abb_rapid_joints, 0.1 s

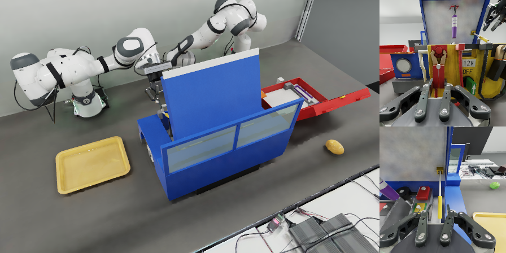R joints -43 76 108 -141 -116 81 96, 475 -192 307, 75 1 -66, 1 -100 0, 42. L joints -38 52 -48 -132 115 63 -161, 284 79 103, 100 -1 -7, -1 -100 1, 31. Camera 1335 -459 1077, -64 29 -71, 41 91 0
T_ROB_R: MoveAbsJ [-42.8,76.5,107.5,-141.1,-115.9,80.7,96.2], vmax, fine, tool0;
T_ROB_R: g_MoveTo 41.8;
T_ROB_L: MoveAbsJ [-37.9,52.5,-47.9,-132.3,114.9,63.0,-160.7], vmax, fine, tool0;
T_ROB_L: g_MoveTo 30.6;

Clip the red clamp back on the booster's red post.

T_ROB_R: g_MoveTo 42.2;
T_ROB_L: MoveAbsJ [-37.1,52.7,-48.8,-131.9,114.6,61.9,-160.0], vmax, fine, tool0;
T_ROB_L: g_MoveTo 0.2;
